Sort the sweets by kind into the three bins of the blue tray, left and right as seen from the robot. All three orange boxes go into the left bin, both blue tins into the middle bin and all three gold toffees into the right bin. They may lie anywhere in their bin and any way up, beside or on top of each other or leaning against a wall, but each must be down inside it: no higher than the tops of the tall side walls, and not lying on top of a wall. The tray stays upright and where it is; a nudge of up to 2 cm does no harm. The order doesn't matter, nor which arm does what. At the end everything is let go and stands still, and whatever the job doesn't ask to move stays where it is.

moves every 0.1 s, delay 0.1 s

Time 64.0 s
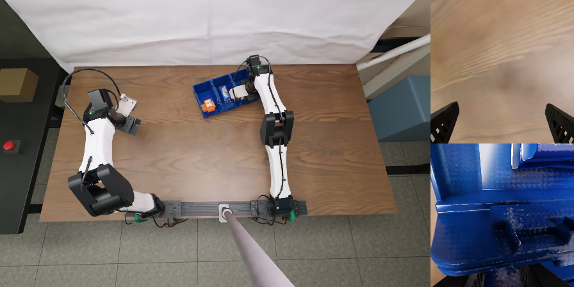C573 R539720382491598518465480592033 L402692336486592538590528466093

R499458505507500501500
R505449497508501501500
R510439492511502501500
R515431478513504500500
R518428469515504500500
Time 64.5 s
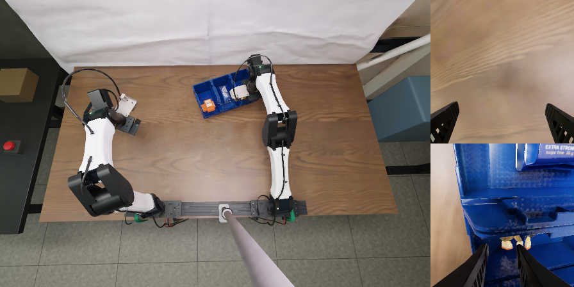C573 R540712377492597522466477591033 L402692336486592538590528466093

R523434456516506499540
R527441449516507499540
R528450449513508499540
R525456455511507500522
R519466468509505500510
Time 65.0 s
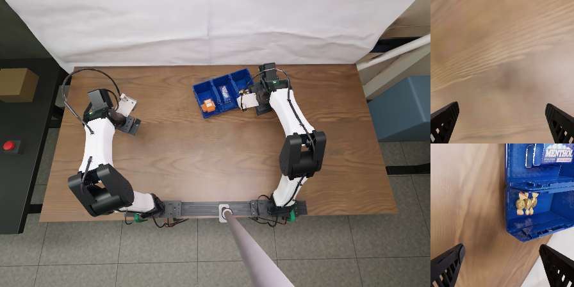C573 R547694358494592538470462588093 L402692336486592538590528466093

R515473476507503501500
R508493488502503500500
R504509495499503499500
R502508499
R503505499
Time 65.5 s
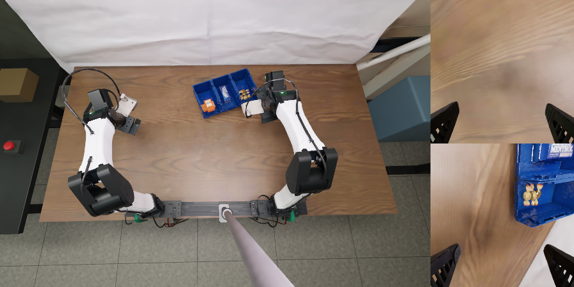C573 R550692352496592540472461588093 L402692336486592538590528466093

R503502499
R502501500
hold
hold
hold
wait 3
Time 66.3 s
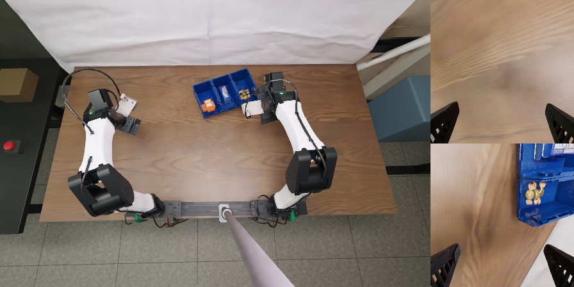C573 R550693352497592540473461588093 L402692336486592538590528466093

hold
hold
hold
hold
hold
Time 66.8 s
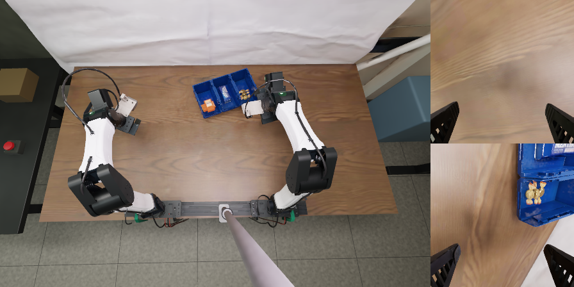C573 R550693352497592540474461588093 L402692336486592538590528466093

hold
hold
hold
hold
hold
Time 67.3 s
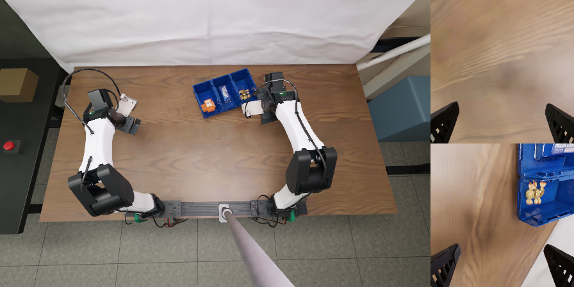C573 R550693352497592540474461588093 L402692336486592538590528466093

hold
hold
hold
hold
hold
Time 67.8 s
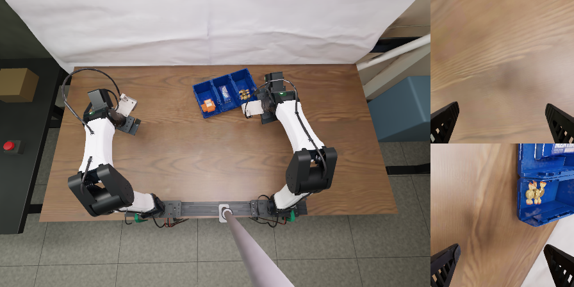C573 R550693352497592540474461588093 L402692336486592538590528466093

done
